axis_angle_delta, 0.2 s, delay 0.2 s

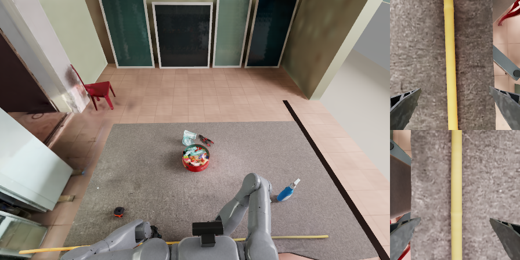R 149 -42 47, 0 21 -98, 100 0 0, 82. L 147 283 49, -3 -20 -98, -100 2 2, 82. Camera -112 58 1326, 69 -3 -72, -3 -100 1

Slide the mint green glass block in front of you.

right position: 0.3 0.1 5.3; rotation: 0.64 -0.76 0.08 0.6; gripper: 8.2
left position: 0.4 -0.1 5.2; rotation: -0.22 -0.73 0.65 1.3; gripper: 8.2
